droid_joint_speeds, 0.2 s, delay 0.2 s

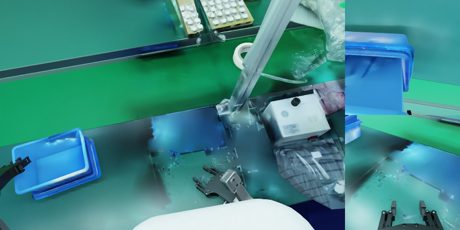R joints -49 24 -11 -118 3 -2 10, 261 -106 19, 76 51 -41, 56 -83 0, 44. L joints 46 58 -38 -122 91 -43 -21, 387 413 145, 69 -5 -72, -9 98 -16, 9. Camera 107 28 833, 43 -10 -90, -22 -97 0

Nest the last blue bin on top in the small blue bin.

[0.00, 0.00, 0.00, 0.00, 0.00, 0.00, 0.00, 0.37, -0.01, 0.02, 0.08, 0.03, 0.03, 0.06, 0.01, 1.00]
